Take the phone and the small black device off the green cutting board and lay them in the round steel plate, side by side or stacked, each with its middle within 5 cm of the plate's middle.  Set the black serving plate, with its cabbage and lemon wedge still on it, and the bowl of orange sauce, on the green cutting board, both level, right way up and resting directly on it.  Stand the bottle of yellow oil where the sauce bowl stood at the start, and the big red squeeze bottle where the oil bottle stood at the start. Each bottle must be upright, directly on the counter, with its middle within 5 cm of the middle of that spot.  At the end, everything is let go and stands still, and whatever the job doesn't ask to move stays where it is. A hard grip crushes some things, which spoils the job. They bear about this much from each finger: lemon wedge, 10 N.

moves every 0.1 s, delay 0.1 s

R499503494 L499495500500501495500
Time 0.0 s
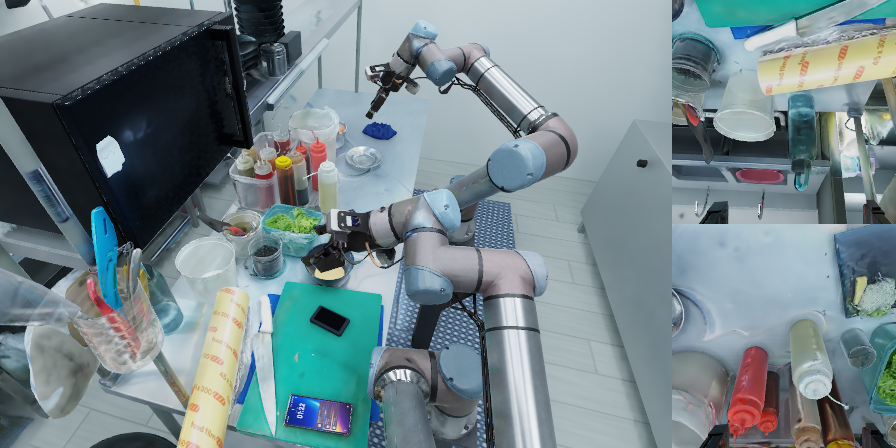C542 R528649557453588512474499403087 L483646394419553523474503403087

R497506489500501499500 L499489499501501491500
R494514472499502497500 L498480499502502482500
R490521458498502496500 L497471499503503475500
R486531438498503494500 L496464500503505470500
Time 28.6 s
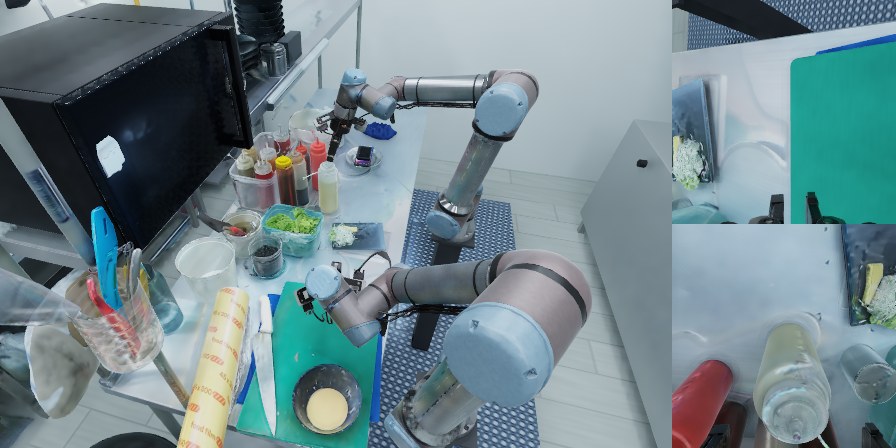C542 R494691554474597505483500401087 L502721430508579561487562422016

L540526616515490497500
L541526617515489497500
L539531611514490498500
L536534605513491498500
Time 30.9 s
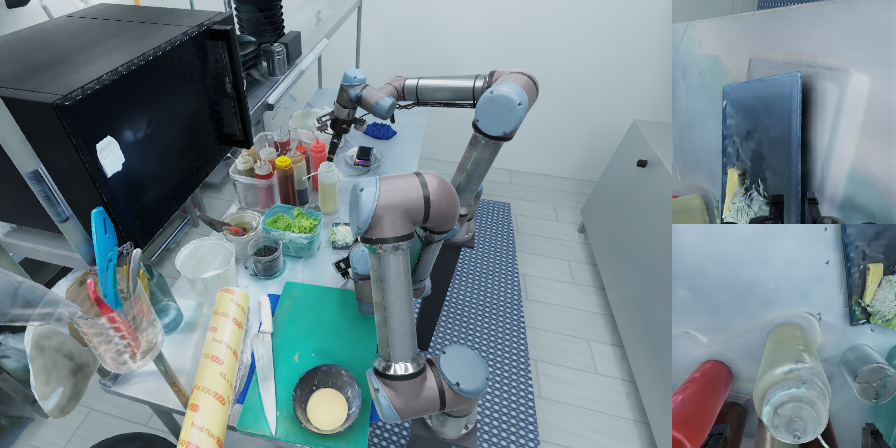C542 R494691554474597505483500401087 L520745486500564576501576436016

L499516519
L499515518
L500512516
L500510514
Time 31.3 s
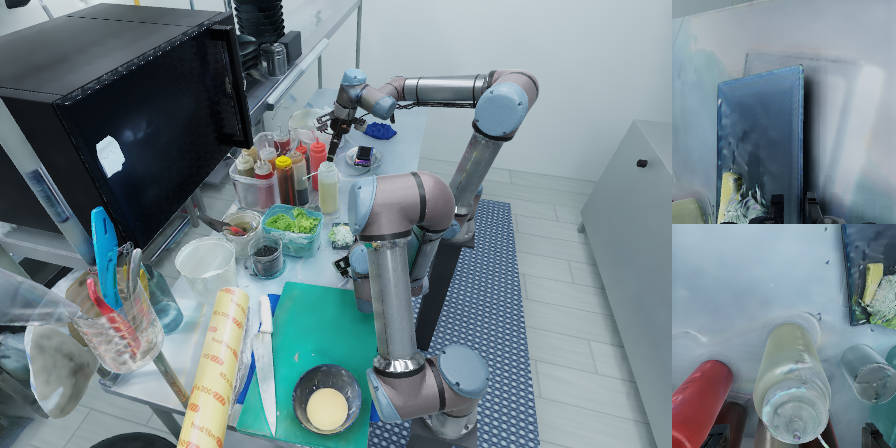C542 R494691554474597505483500401087 L520749491500564576501576436016

L500507510
L500505507
L500503504500500500483
L500501502500500500483
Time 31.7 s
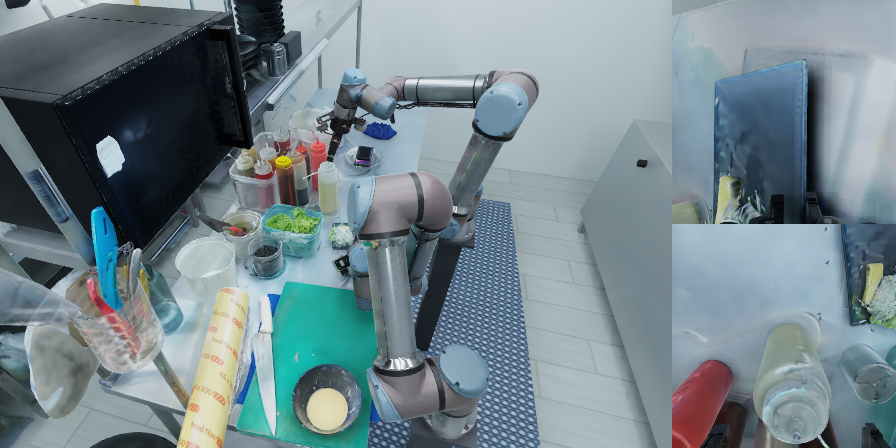C542 R494691554474597505483500401087 L520750493500564576501576436016

L500500501500500500483
hold
L500500500500500500492
L500500500500500500494
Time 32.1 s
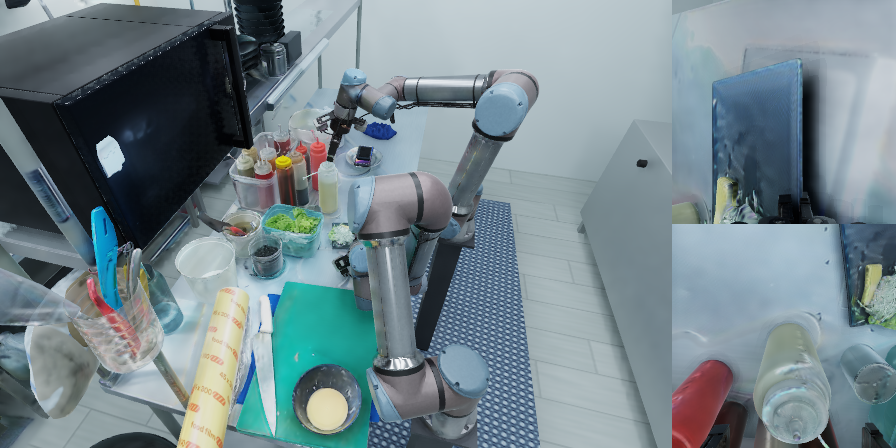C542 R494691554474597505483500401087 L520750493500564576501576436006

L500496500500500500494
L500492500500500500494
L500488500
L500484500
L500487499
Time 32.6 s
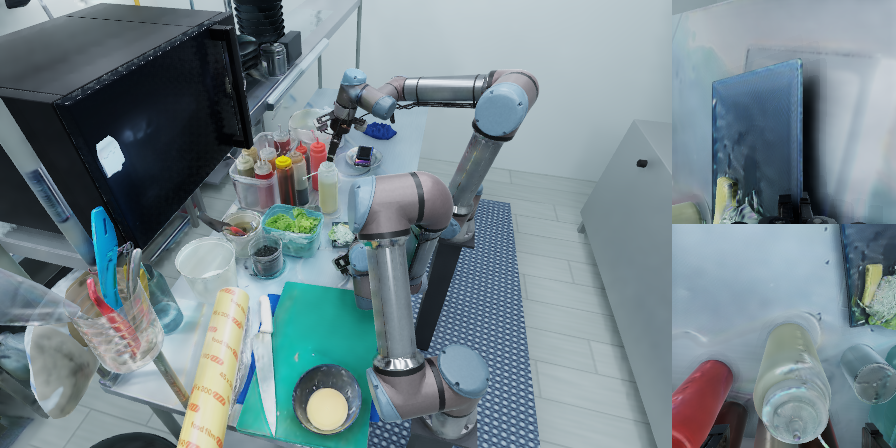C542 R494691554474597505483500401087 L520749494500565576501576435006

L500491499
L500494499
L500496500
L500498500
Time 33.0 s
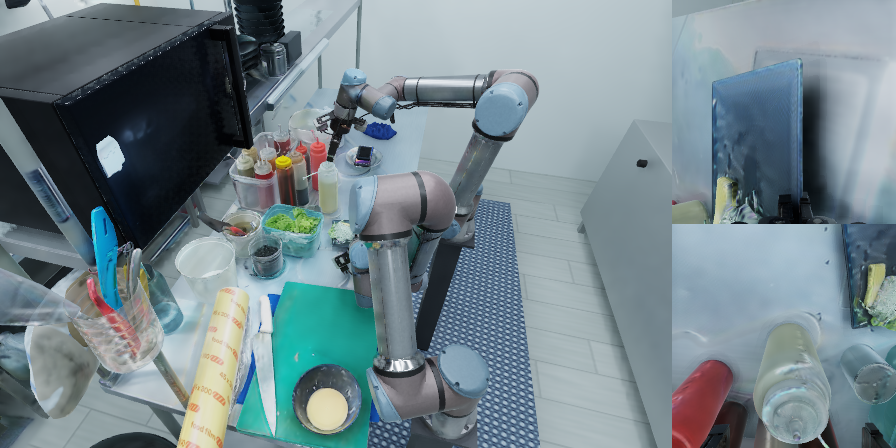C542 R494691554474597505483500401087 L520747493500565576501576435006

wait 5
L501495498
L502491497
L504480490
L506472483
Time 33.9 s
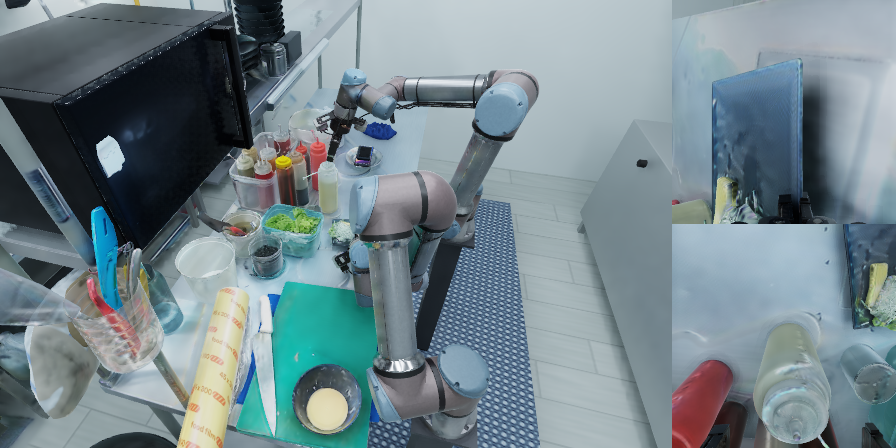C542 R494691554474597505483500401087 L520745493500564577501577436006

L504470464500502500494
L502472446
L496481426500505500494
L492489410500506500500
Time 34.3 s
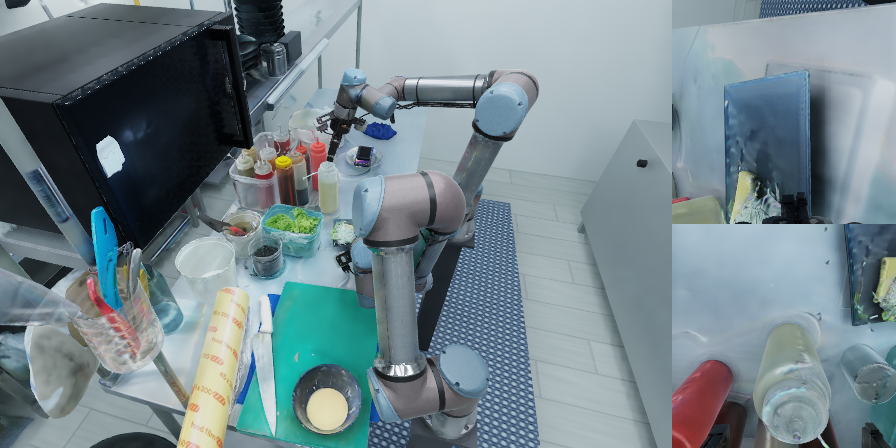C542 R494691554474597505483500401087 L521738484501564577500577436000

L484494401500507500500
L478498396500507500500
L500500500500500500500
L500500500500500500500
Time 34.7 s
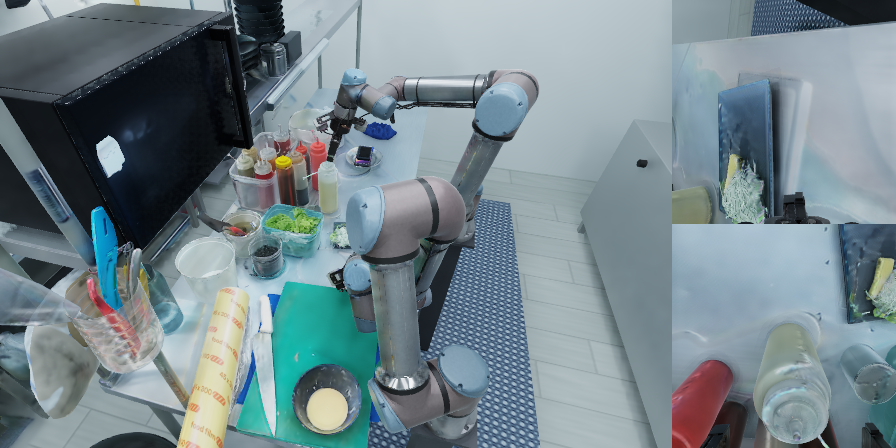C542 R494691554474597505483500401087 L517737462505564576496577436000

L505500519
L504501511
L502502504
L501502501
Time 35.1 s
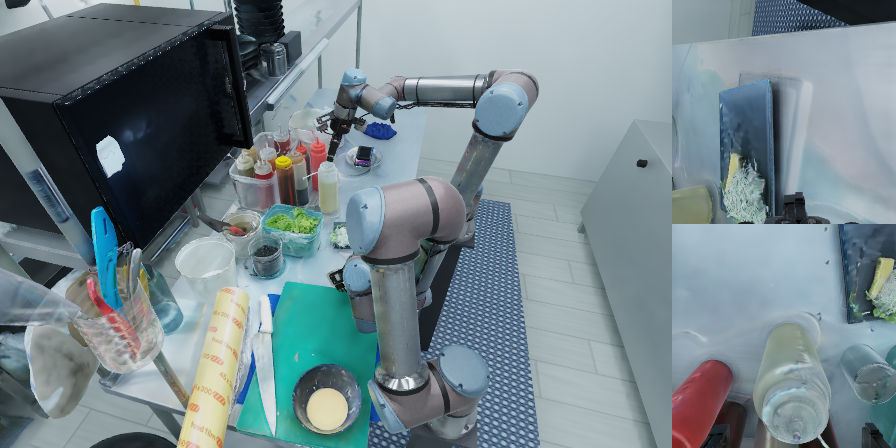C542 R494691554474597505483500401087 L518736466504564577497577436000

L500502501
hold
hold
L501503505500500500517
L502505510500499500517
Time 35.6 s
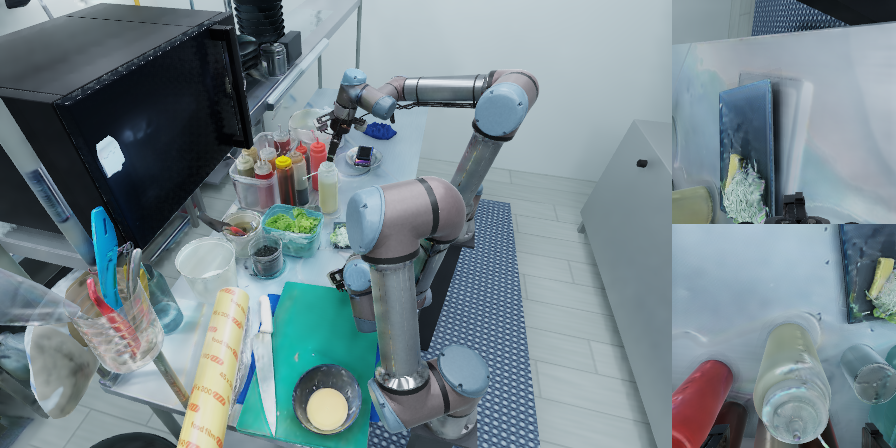C542 R494691554474597505483500401087 L518737467504564577497577436000

L504510523500498500517
L505515535500497500517
L507519546500496500508
L508521552500496500500
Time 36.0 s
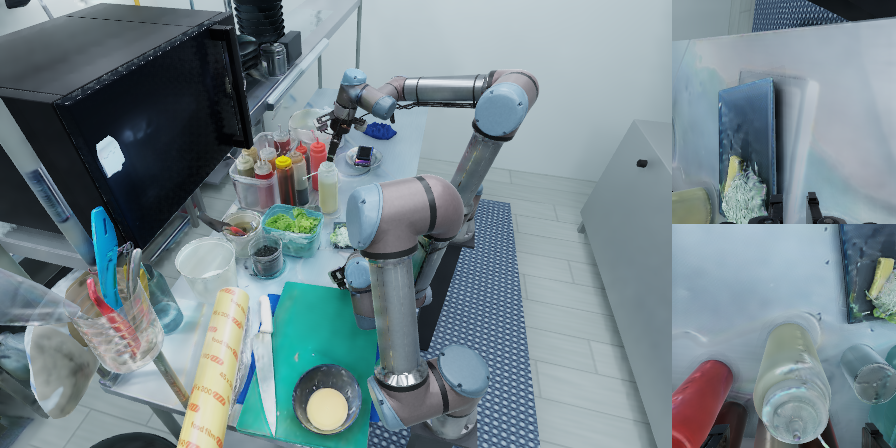C542 R494691554474597505483500401087 L519739473503564577498577436017

L507519546500496500500
L506515539500497500500
L504510526
L503506516
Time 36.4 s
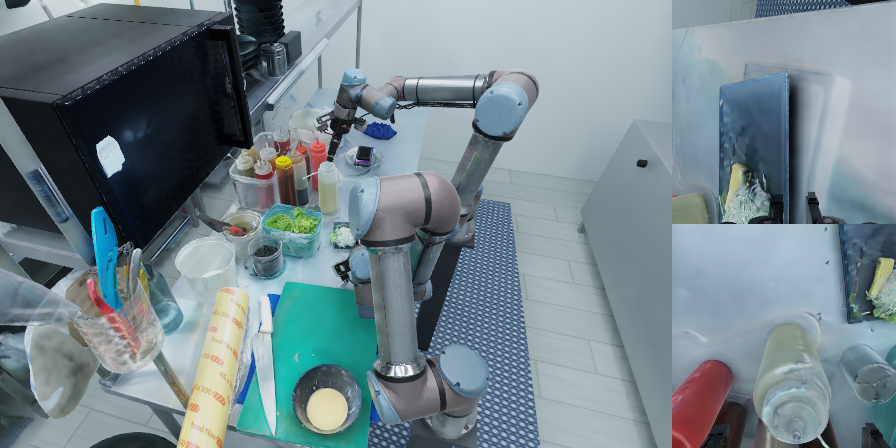C542 R494691554474597505483500401087 L520744483500564577500577436017

L502503508
L501502504
hold
hold
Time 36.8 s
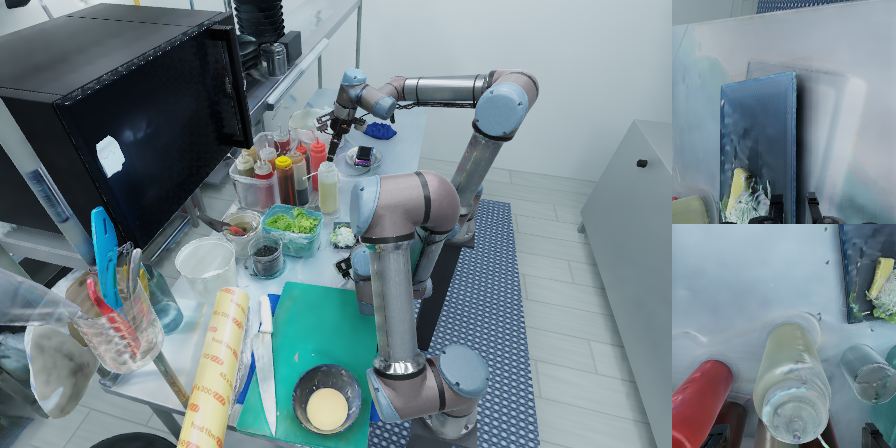C542 R494691554474597505483500401087 L521745485500564577501577436017

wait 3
L500503504
L500507509
L500512516
L500515522
L500515522
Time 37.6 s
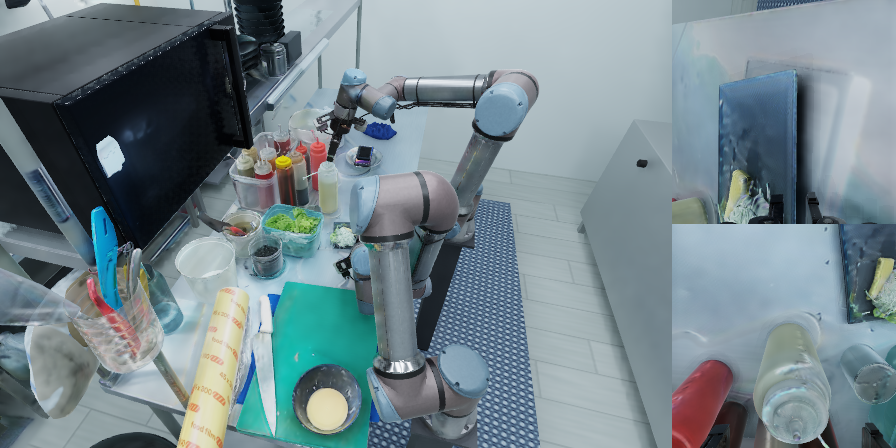C542 R494691554474597505483500401087 L521747488500564576501576436017

L500514521
L500512518
L500510516
L500507511
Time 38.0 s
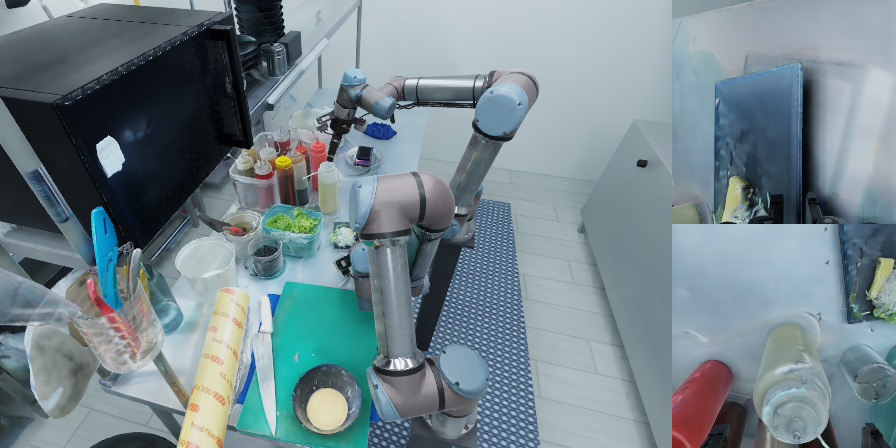C542 R494691554474597505483500401087 L521750493500564577501577436017

L500505507
L500503504500500500483
L500501502500500500483
L500501501500500500483
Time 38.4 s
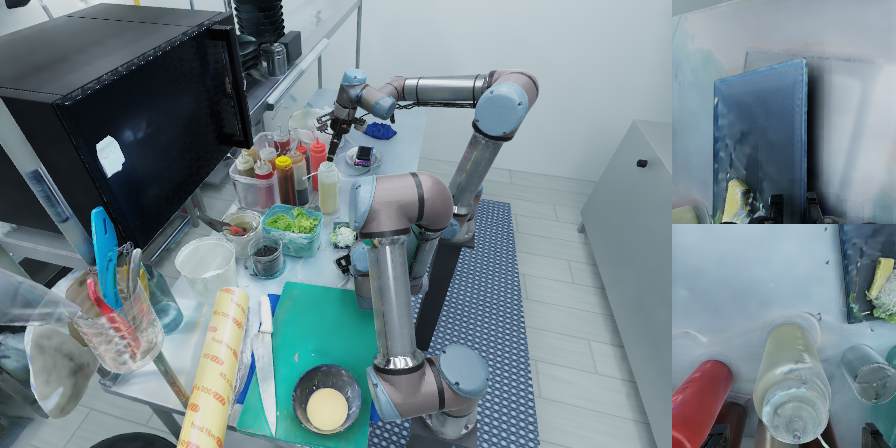C542 R494691554474597505483500401087 L521751495500564577501577436017

hold
L500500500500500500492
L500499500500500500493
L500495500500500500493
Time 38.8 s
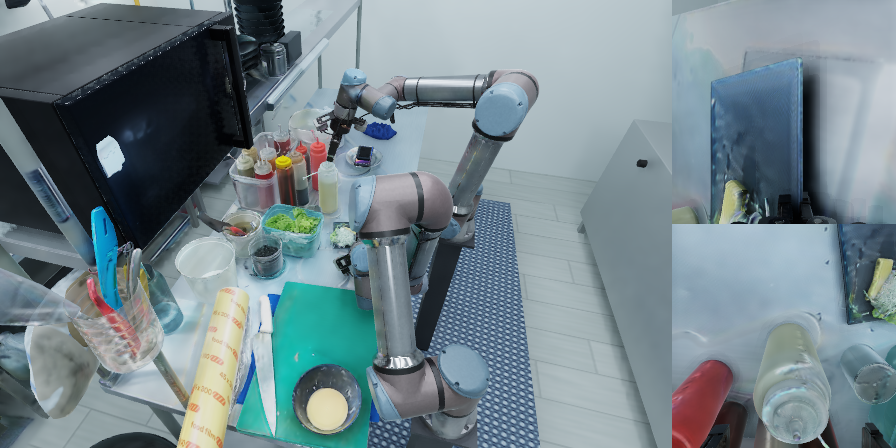C542 R494691554474597505483500401087 L521751495500564576501576436006

L500492500500500500493
L500488500
L500484500
L500487499
L500490499
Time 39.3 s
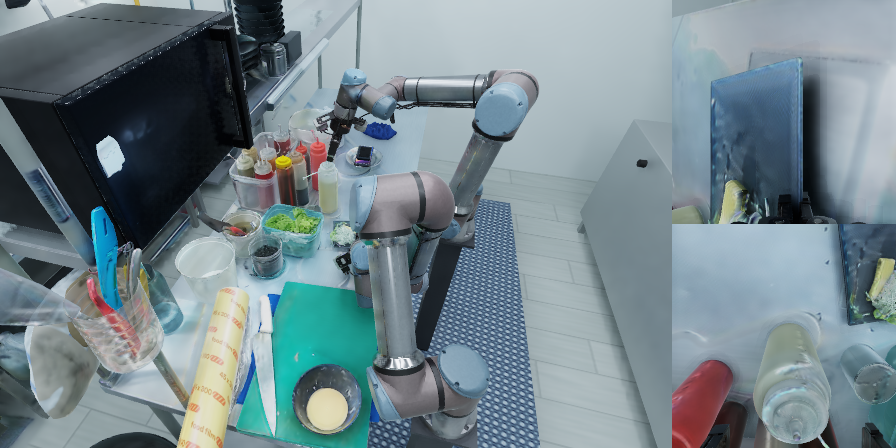C542 R494691554474597505483500401087 L521749495500565576501576435006

L500494499
L500496500
L500498500
hold
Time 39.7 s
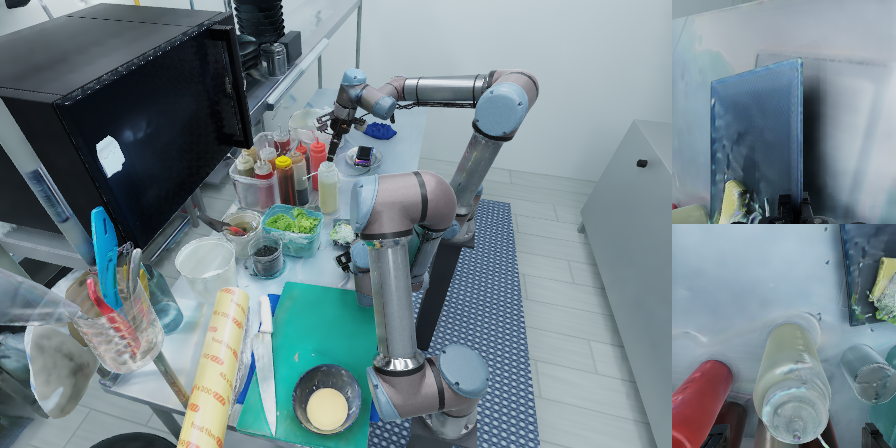C542 R494691554474597505483500401087 L521747495500565576501576435006

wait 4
L501496498
L502491497
L504480490
L506471483
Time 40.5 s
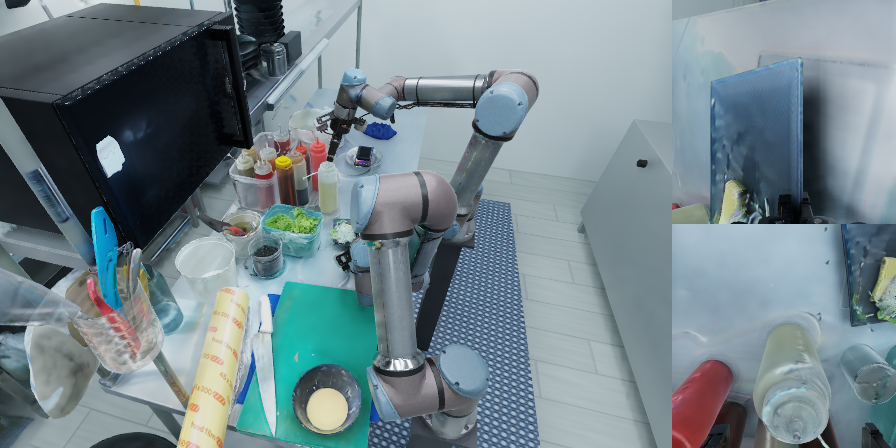C542 R494691554474597505483500401087 L521746494500564577501577436006

L504470463500501500493
L501472445500503500493
L495481424500504500493
L490488409500506500493
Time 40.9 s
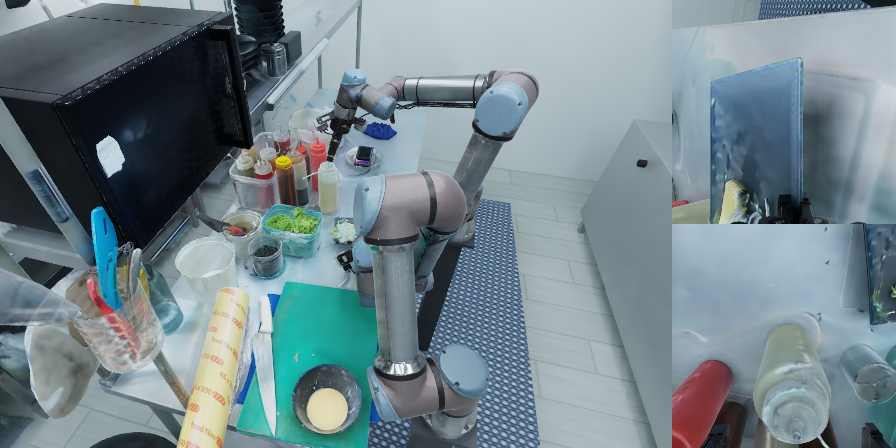C542 R494691554474597505483500401087 L522739485501564576500576436006

L483493401500506500493
L477497396500507500493
L468498396500507500493
L460499398500507500493
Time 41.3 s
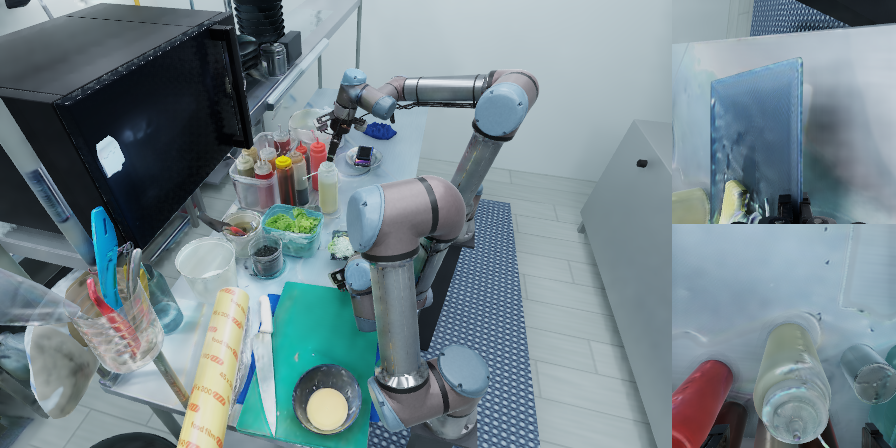C542 R494691554474597505483500401087 L517737461505565576496576435006

L453499401500507500493
L447500403500507500493
L444500405501507500493
L443500407501507500493
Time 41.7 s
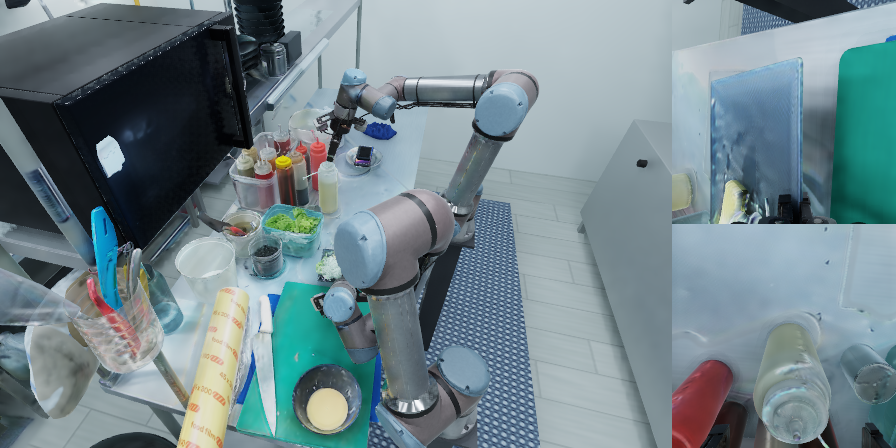C542 R494691554474597505483500401087 L505738437509565575492576435006

L447499416502506500493
L451498424502505500493
L462505441501504500493
L471513456
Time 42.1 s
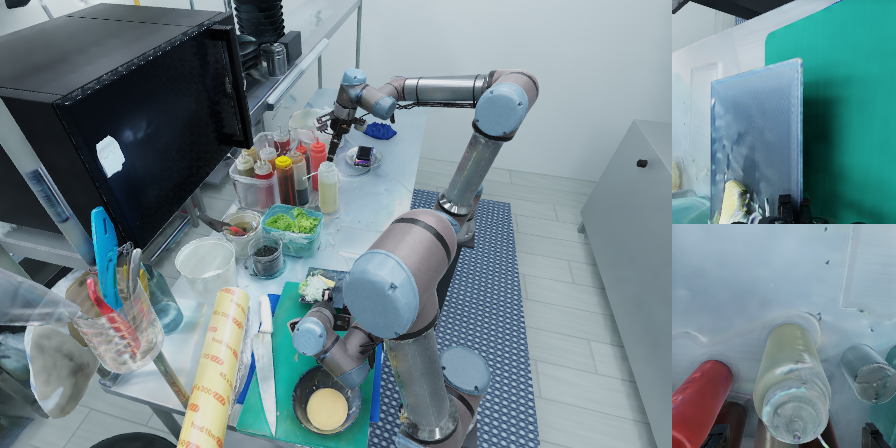C542 R494691554474597505483500401087 L492738417513565575489576436006

L482518472
L489522484
L495522492
L497519496
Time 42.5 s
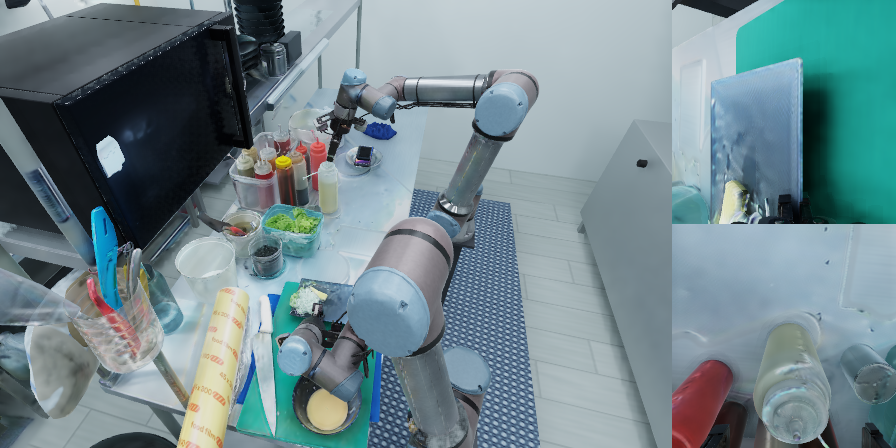C542 R494691554474597505483500401087 L488742411514565575488576436006

L499513499501500500514
L499508499501500500510
L499505500501500500510
L500503500500500500510
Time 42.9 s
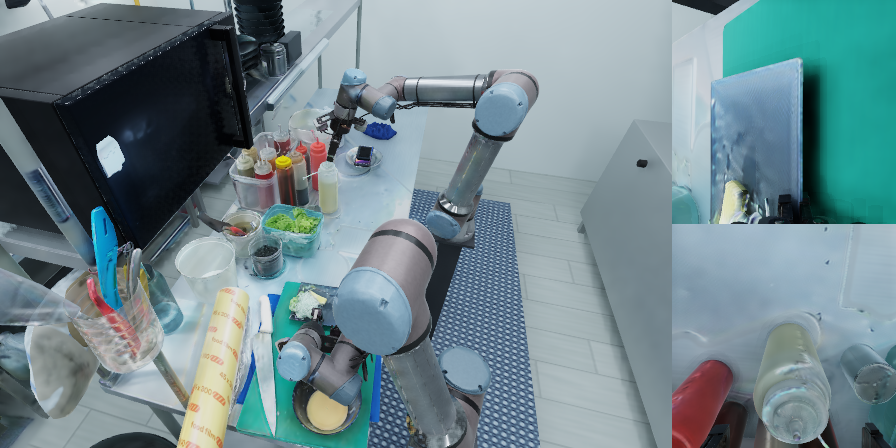C542 R494691554474597505483500401087 L488745410514565575488576437009

L500502500500500500507
L500502499
hold
hold
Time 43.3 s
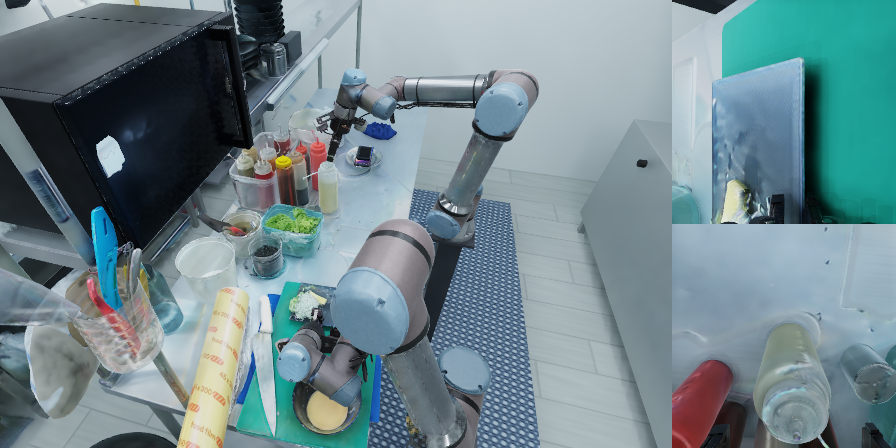C542 R494691554474597505483500401087 L488745411514564575488577437016

R498505500 L499499495
R497510500 L498496490
R493522500 L498484485
R491532500 L497473482
R490535501 L497451480
R491535501 L498434479
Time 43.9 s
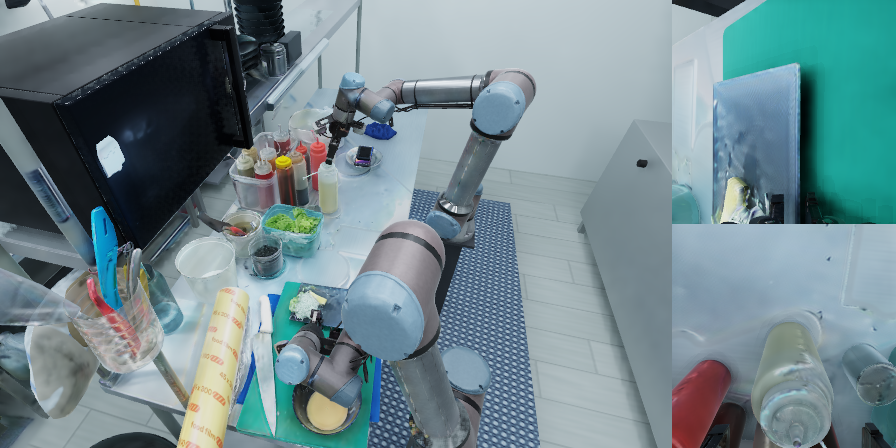C542 R493696554474597505483500401087 L487742407514565575488576436016

R493529501 L502424473498501500500
R494523501 L506420467496501501500
R496516500 L510423462494502501500
R498510500 L513429458493502502500
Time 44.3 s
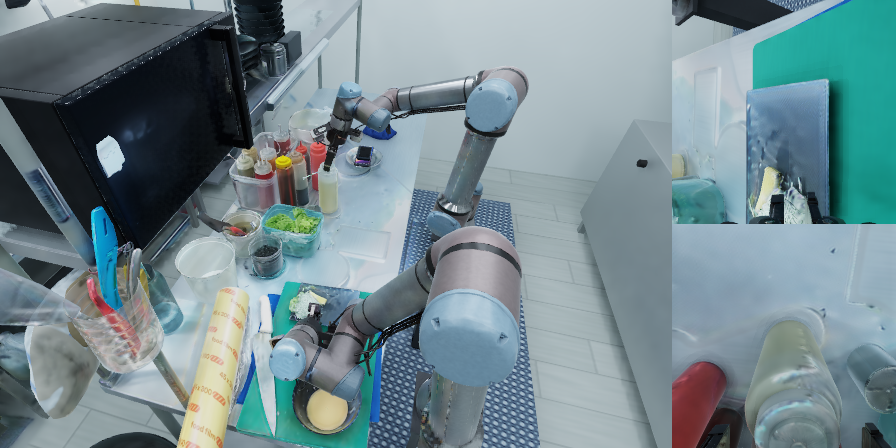C542 R491702554474597505483500401087 L487724400514566573488575435016

R499505500500500500460 L513442463494502502500
R500503500500500500460 L512455469495501501500
R500501500500500500460 L508470479497501501500
R500500500 L505481487
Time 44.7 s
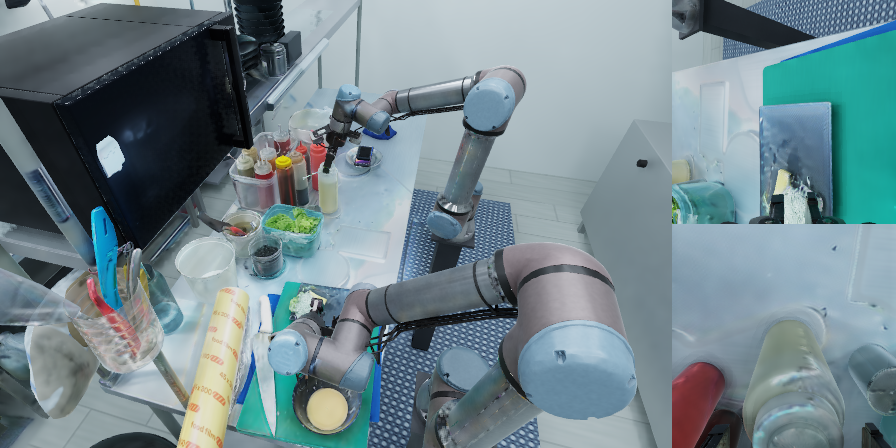C542 R491704554474596505483500401079 L490711392515570570486571431016

R500499500500500500460 L503489493
R500499500500500500477 L501494497
R500499500500500500480 L500496499
R500499500500500500480 L500498500
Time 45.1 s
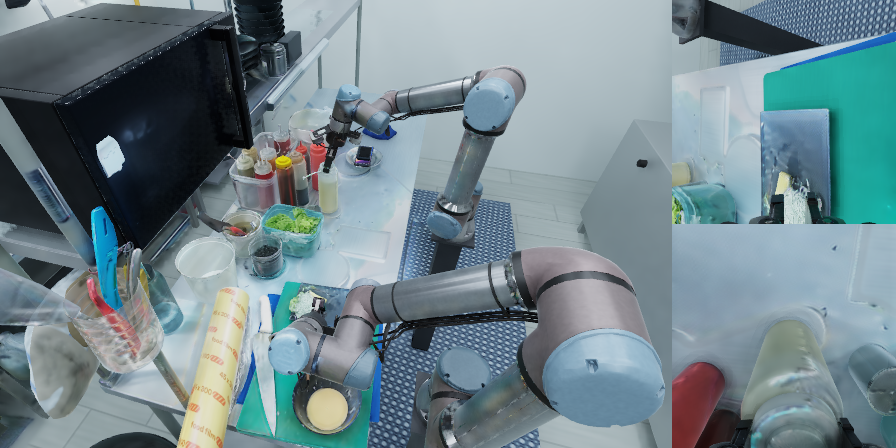C542 R491704554474596505483500401059 L491709390515571569486571431016

R500499500500500500480
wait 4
R500494500
R500489500
R500473499
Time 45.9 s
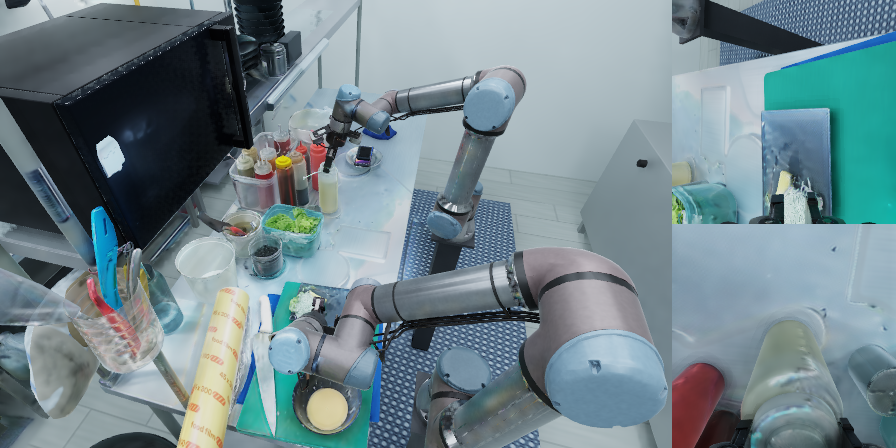C542 R491703554475597504483500401059 L491708390514571569485571431016

R500458499
R511458480
R523461462
R534474440500499500490
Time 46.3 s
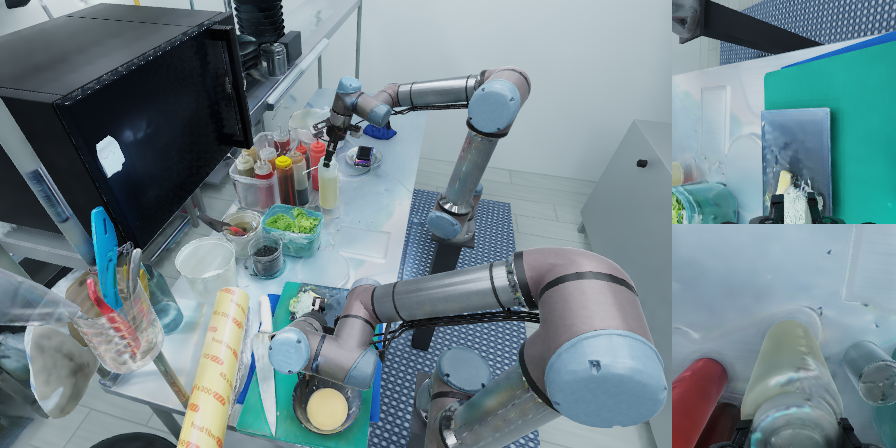C542 R492695552474597504483500401059 L491708390514571569485571431016

R542485423
R539496410500498500490
R534502402500497500490
R520506397500497500490
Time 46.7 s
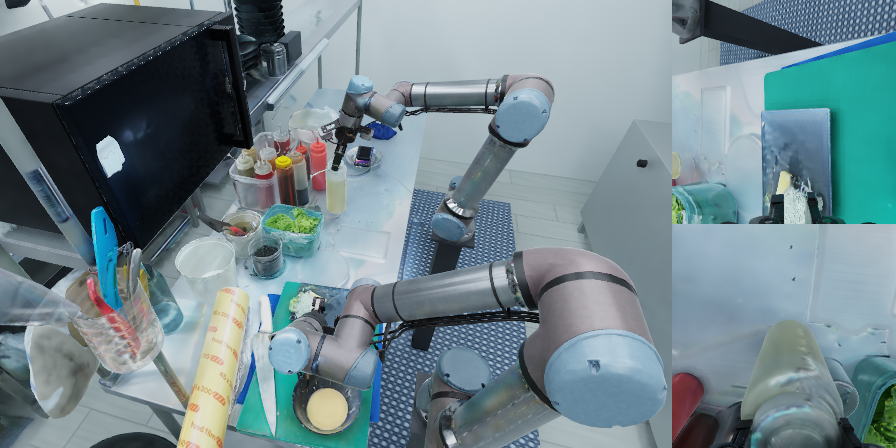C542 R501691533474597504484500401059 L491709390514571569485571431016

R509508394500497500490
R499508393500497500490
R491508392500497500490
R487509391500497500490
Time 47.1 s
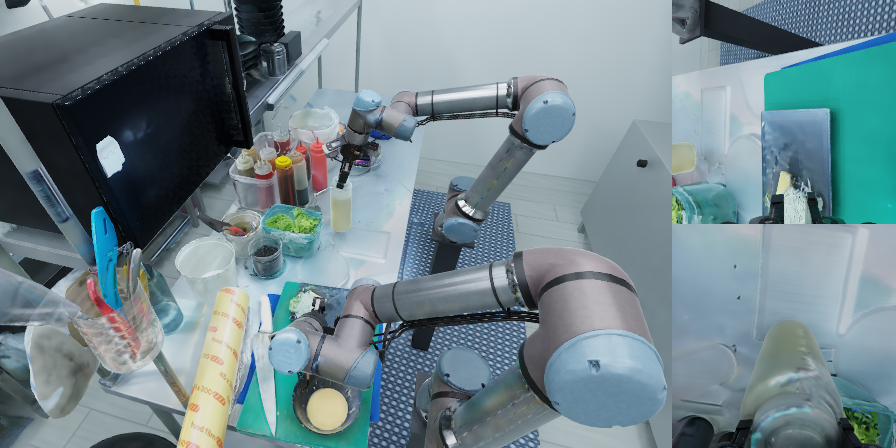C542 R503693507475597504487500401059 L491709390515571569486571431016

R484508391500497500490
R484508393500497500490
R484508396500497501490
R486511410
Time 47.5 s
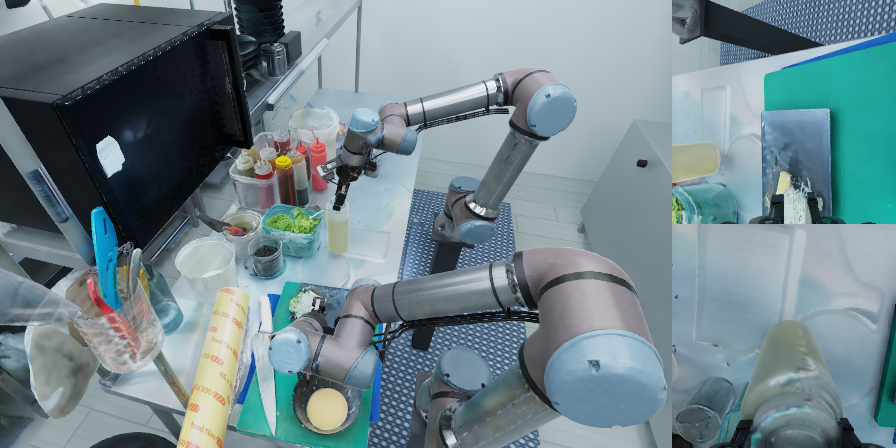C542 R499695482475597503490500401059 L491709390515571569486571431016

R488514424
R492519447
R494524467
R496523482
